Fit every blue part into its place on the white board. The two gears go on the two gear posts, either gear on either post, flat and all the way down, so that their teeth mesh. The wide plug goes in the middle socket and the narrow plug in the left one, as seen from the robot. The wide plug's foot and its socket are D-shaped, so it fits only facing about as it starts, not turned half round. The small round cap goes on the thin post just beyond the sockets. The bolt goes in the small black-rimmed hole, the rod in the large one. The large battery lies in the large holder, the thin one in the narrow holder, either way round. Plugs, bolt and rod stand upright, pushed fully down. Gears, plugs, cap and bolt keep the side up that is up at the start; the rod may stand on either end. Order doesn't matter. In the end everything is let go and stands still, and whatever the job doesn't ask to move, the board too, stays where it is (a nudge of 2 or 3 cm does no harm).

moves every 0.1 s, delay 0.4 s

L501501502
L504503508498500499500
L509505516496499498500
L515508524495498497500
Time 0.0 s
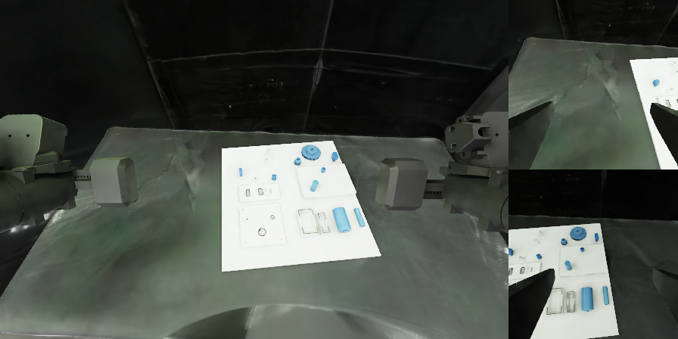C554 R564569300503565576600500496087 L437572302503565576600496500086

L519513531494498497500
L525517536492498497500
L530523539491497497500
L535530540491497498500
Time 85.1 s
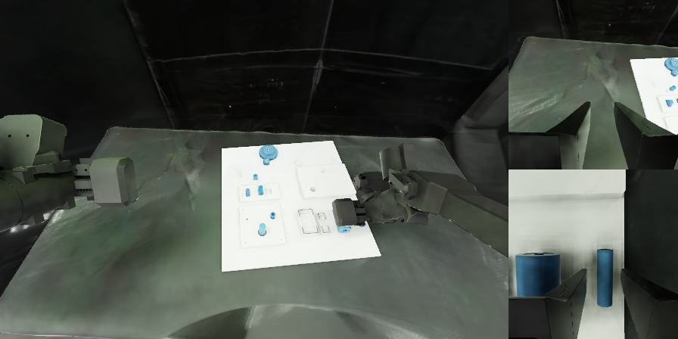C554 R570634309501597524600498504030 L437573302503565576600496500021

R500500500500499500479
R500501500500500500492
R500501500
hold
hold
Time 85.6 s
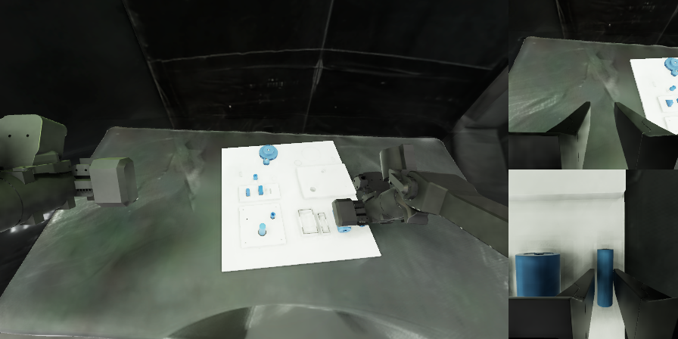C554 R570634309501597525600498504014 L437573302503565576600496500021

R500494500
R500488500
R500483501
R501483501
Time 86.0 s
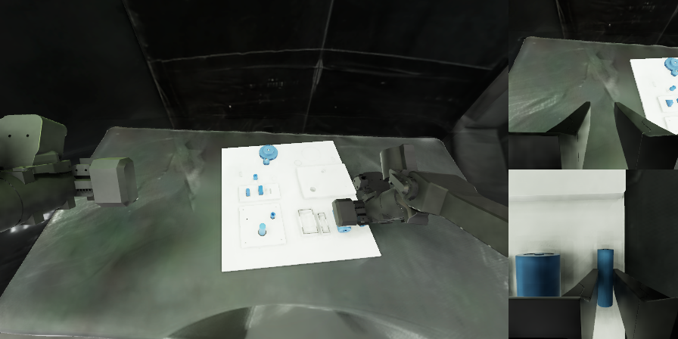C554 R570634309500597525600498504011 L437573302503565576600496500021

R500485500
R500485500
R500490500
R501495501
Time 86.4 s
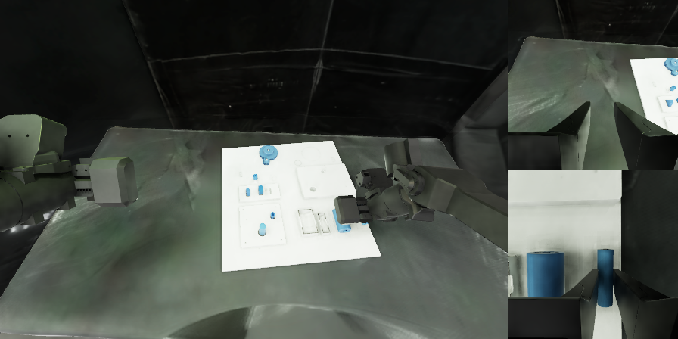C554 R570630309500597525600499504011 L437573302503565576600496500021

hold
hold
hold
hold
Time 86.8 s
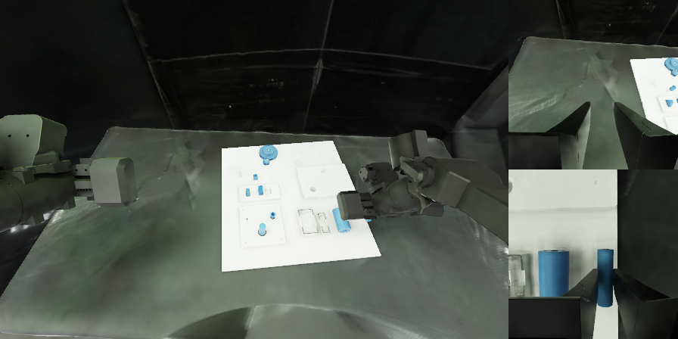C554 R570625309500597525600498504011 L437573302503565576600496500021

R484499499
R448497495499498500500
R422497487
R433498485499498500500
R469499491
R495500498
hold
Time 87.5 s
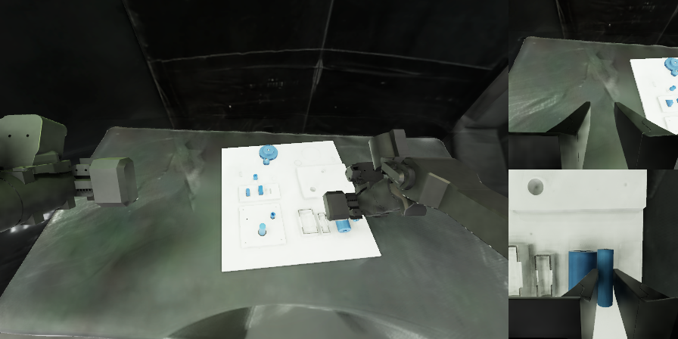C554 R558624308500597524600498506011 L437573302503565576600496500021

hold
hold
hold
R500504500
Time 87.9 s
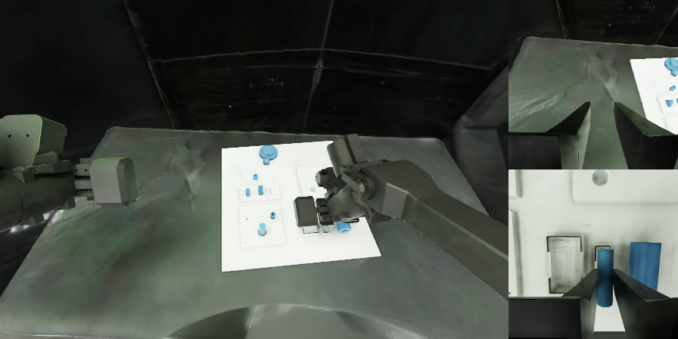C554 R545624305500597523600498506011 L437573302503565576600496500021

R500507499
R500509499
R500508500
R500506501
R500505501
R500506500
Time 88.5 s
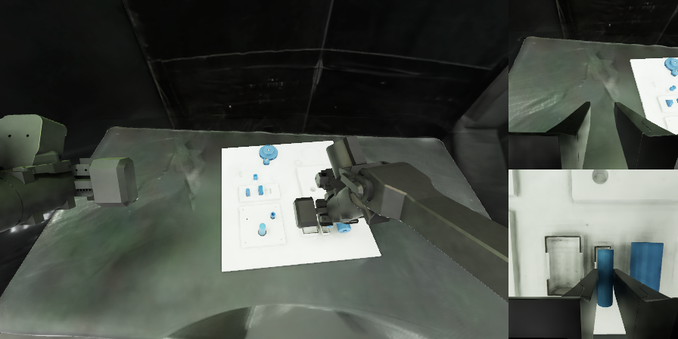C554 R545625305500597524600498506011 L437573302503565576600496500021

R500505500
R500505500
R500505500
R500504499
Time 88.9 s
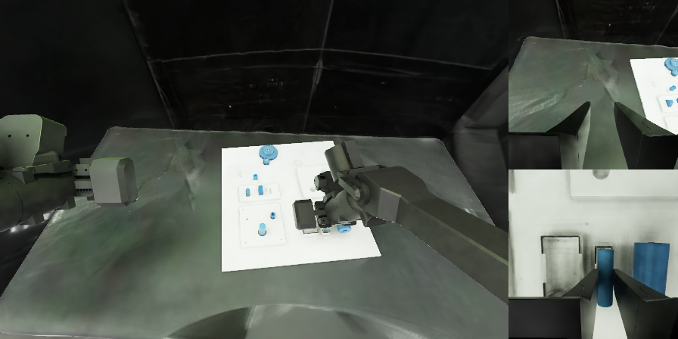C554 R545628305500597524600498506011 L437573302503565576600496500021

R500504500
R500504500
R499504500
R500505499
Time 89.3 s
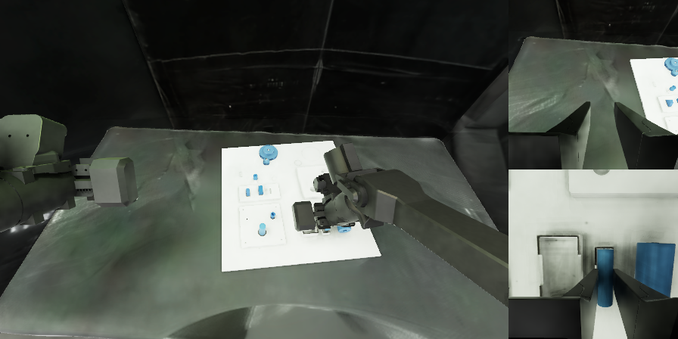C554 R545630305500597524600498507011 L437573302503565576600496500021

R499505500
R500505500
R499502501
hold
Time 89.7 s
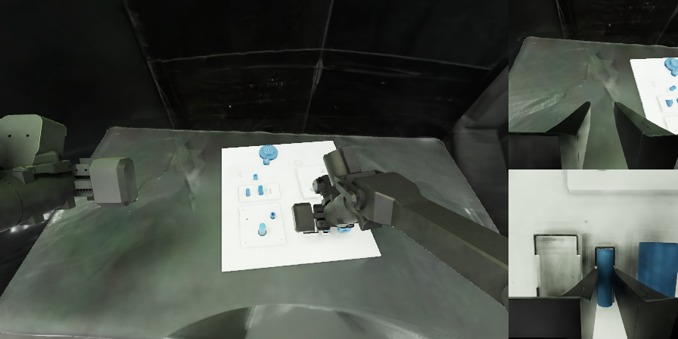C554 R545631305500597524600498507011 L437573302503565576600496500021

hold
hold
hold
hold
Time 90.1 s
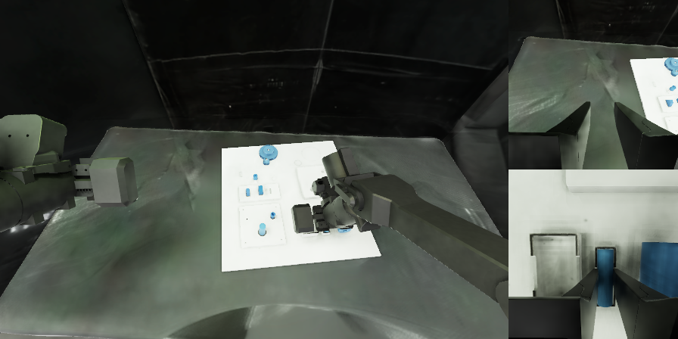C554 R545633305500597524600498507011 L437573302503565576600496500021

hold
hold
R500500500500500500513
R500500500500500500513
R500500499500500500508
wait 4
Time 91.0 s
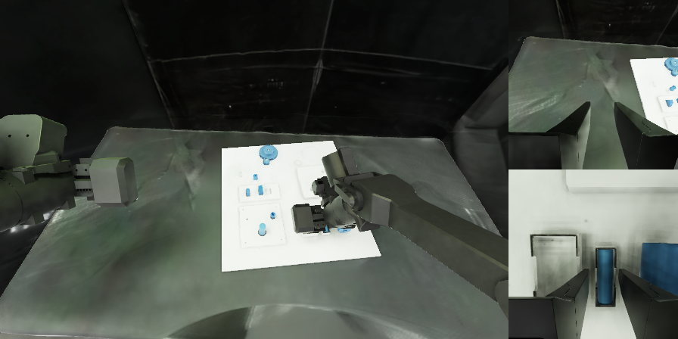C554 R545633305500597524600498507024 L437573302503565576600496500021

R500494500
R501488499
R500484500
R499484500
R499485499
R500488499
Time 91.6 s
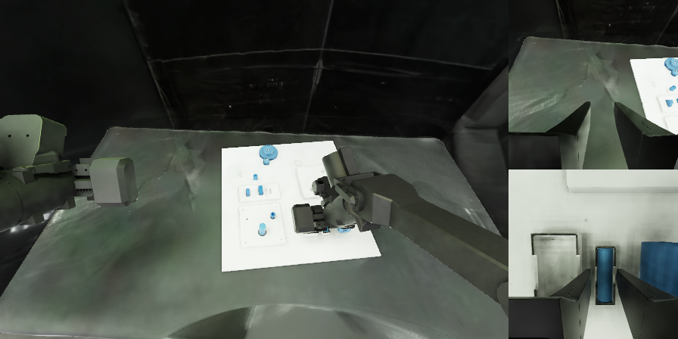C554 R545631305500597523600498507022 L437573302503565576600496500021

R500493500
R500497501
hold
hold
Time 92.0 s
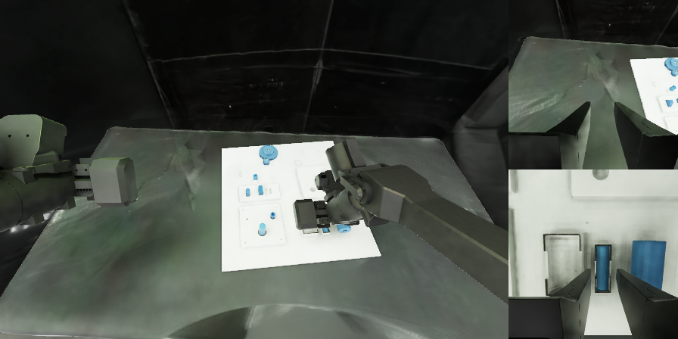C554 R545626305500597524600498507022 L437573302503565576600496500021

hold
R513500497
R536500490501503500500
R542501487501505500500
R524501492
R505500498
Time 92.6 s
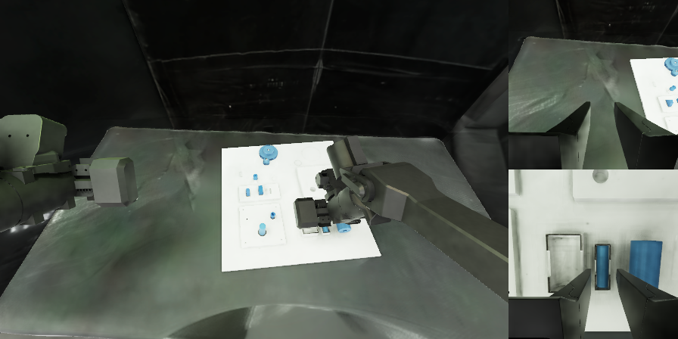C554 R546624305500597524600498506022 L437573302503565576600496500021

hold
hold
hold
hold
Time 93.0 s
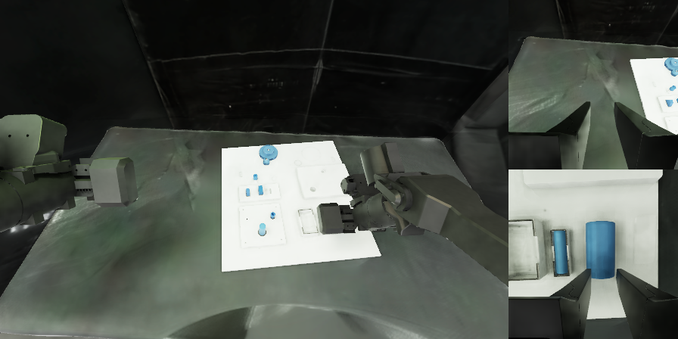C554 R558624301502597524600498502022 L437573302503565576600496500021

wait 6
R500503502500499500524
R499505506500499500524
R499506506500500500511
R499504506
R499505505
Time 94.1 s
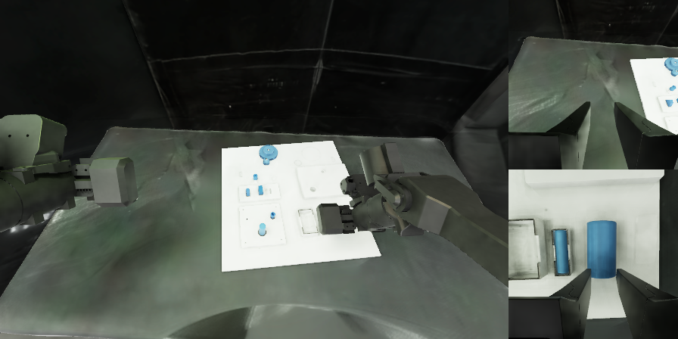C554 R558625301502597525600498502029 L437573302503565576600496500021

R500504505
R500503504
R500504504
R499504504
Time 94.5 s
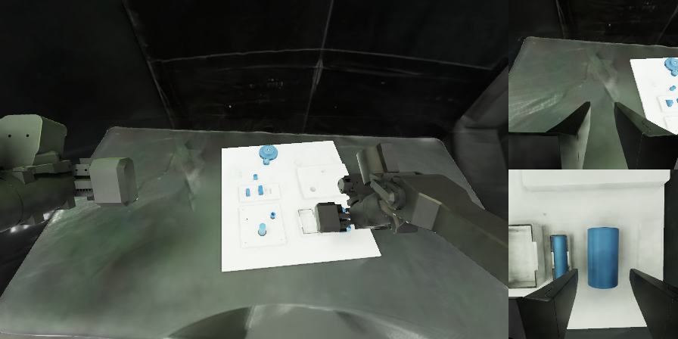C554 R557627303501597525600498503046 L437573302503565576600496500021

R500502504
R500503503
R500504502
R499505502
